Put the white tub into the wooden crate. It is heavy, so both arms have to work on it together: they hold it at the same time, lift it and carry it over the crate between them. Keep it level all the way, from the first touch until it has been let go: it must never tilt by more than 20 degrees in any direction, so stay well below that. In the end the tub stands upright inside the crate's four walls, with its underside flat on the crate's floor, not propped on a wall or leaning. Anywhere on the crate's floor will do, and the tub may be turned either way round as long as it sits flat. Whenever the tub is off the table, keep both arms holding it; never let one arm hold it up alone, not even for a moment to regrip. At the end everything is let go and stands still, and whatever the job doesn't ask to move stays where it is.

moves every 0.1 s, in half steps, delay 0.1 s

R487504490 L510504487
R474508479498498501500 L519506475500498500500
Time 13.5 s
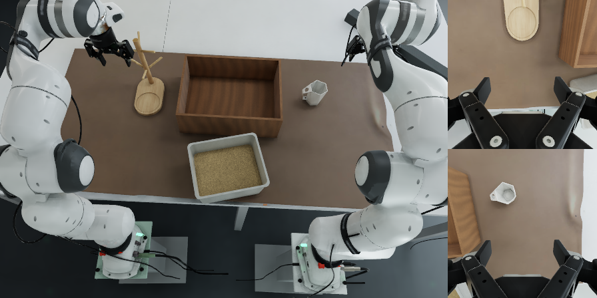C564 R621694432500599511599502483088e601650308 L406698432504600499600496492087e396650314

R449516459498494501500 L537514449500496500500
R427522437497492502500 L554518426500492497500
R402528411498490504500 L572522397503490498500
R386532390498490504500 L585524375505488496500
R375538379501490504500 L592530360506488495500
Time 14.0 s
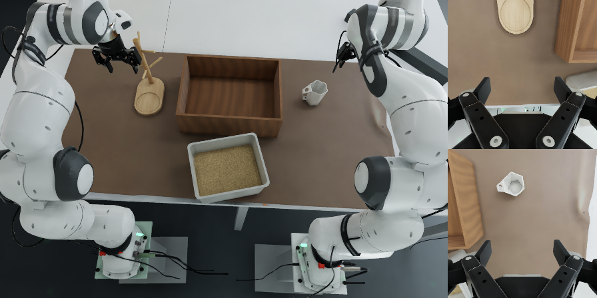C564 R607699423499600507600502490088e599648300 L418702421504600497600496495087e397649304

R370544373502490506500 L591536353505486494500
R370550373502490509495 L590542354505486494495
R373554373502490509495 L587546356505486494495
R376556376502490509490 L587550361506486495490
R378558379502490509495 L587552363506484495495
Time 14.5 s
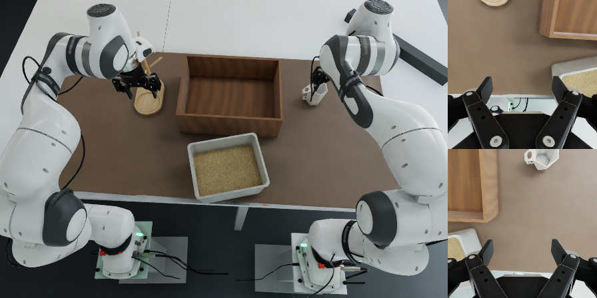C564 R585706405496600504600504499083e596647284 L434708399506600497600494500082e397651286

R379562384502490509490 L587556366506484495490
R380564385500490507495 L585558367508484494495
R384568387500490507491 L581562373508486494491
R385570389500492507495 L580566374507486492495
R391576397503492508491 L575572380507484492491
